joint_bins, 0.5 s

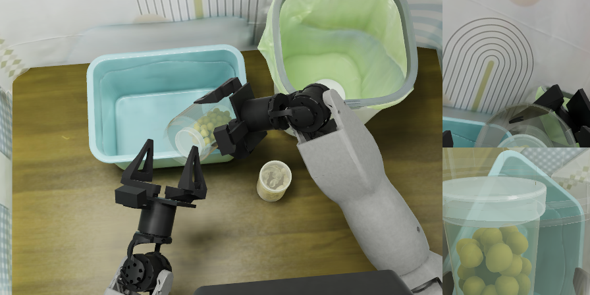R joints -12 -16 25 113 29 -3 77, 482 60 274, 13 80 -59, 79 28 55, 86. L joints -31 21 -13 -133 33 -6 -5, 420 128 334, 94 -27 20, -33 -86 40, 89. Camera 153 64 1273, 27 -2 -96, -8 -100 0

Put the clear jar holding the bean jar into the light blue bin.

128 128 128 128 128 128 128 199 127 127 126 128 126 127 128 255
